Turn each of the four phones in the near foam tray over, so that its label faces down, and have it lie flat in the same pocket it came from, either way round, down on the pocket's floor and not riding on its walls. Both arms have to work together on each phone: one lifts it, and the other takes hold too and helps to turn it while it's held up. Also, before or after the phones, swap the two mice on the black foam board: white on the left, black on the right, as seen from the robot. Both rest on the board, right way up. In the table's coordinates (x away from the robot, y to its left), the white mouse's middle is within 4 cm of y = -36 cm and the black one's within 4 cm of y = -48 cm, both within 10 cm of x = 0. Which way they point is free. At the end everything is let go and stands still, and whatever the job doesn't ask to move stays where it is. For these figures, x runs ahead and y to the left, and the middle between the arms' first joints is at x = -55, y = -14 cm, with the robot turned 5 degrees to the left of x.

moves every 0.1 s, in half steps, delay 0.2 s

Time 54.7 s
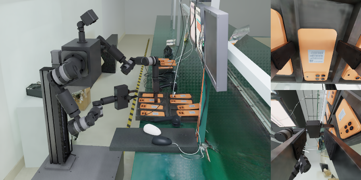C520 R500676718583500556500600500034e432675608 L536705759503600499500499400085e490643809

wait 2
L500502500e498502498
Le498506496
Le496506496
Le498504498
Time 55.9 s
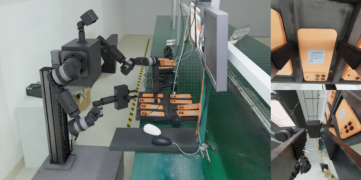C520 R500676718583500556500600500034e432675608 L536705759503600499500499400085e490644808

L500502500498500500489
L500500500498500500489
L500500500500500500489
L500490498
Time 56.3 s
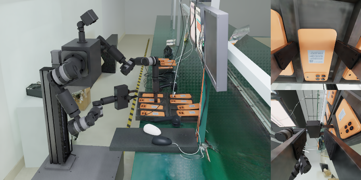C520 R500676718583500556500600500034e432675608 L536705759503600498499498400077e490644808

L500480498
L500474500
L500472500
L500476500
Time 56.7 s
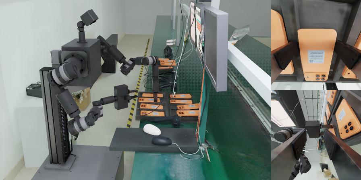C520 R500676718583500556500600500034e432675608 L535703759503600499499499400077e490644808

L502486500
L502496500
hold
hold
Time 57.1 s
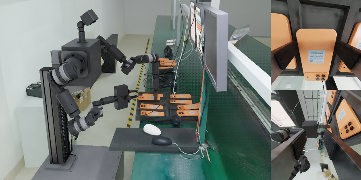C520 R500676718583500556500600500034e432675608 L536699759503600498499498400077e491642807

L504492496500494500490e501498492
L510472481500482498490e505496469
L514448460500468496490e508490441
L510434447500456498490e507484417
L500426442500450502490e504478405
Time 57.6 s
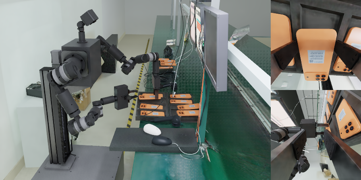C520 R500676718583500556500600500034e432675608 L537694755504600499513498401077e492641800

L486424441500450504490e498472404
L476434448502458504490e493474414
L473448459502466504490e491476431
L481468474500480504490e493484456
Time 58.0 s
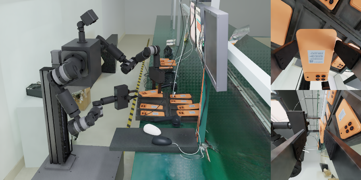C520 R500676718583500556500600500034e432675608 L535679743502600501548500412077e492637784

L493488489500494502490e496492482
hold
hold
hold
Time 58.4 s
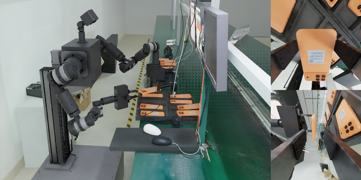C520 R500676718583500556500600500034e433675609 L532675740500600502556501417077e491634776

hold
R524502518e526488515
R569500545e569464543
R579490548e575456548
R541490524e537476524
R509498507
